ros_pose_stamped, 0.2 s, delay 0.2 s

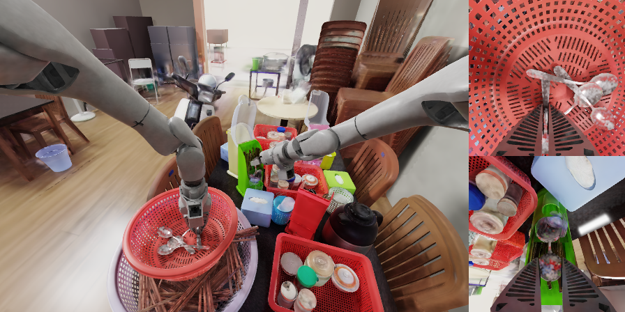R 744 -73 218, 64 38 -67, -51 86 0, 41. L 449 157 131, -1 4 -100, -22 97 5, 8. Base. Camera 53 25 746, 81 1 -58, 1 -100 1
right_pose: {position: {x: 0.7439, y: -0.0729, z: 0.2177}, orientation: {x: -0.243, y: 0.880, z: 0.108, w: 0.393}}
right_gripper: {position: 0.0409}
left_pose: {position: {x: 0.4486, y: 0.1567, z: 0.1311}, orientation: {x: 0.111, y: -0.994, z: -0.023, w: 0.002}}
left_gripper: {position: 0.0078}
base: {forward: 0.0000, left: 0.0000, turn_left: 0.000}

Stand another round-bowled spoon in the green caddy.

right_pose: {position: {x: 0.7451, y: -0.0731, z: 0.1929}, orientation: {x: -0.244, y: 0.882, z: 0.106, w: 0.388}}
right_gripper: {position: 0.0000}
left_pose: {position: {x: 0.4478, y: 0.1558, z: 0.1312}, orientation: {x: 0.112, y: -0.993, z: -0.023, w: 0.002}}
left_gripper: {position: 0.0000}
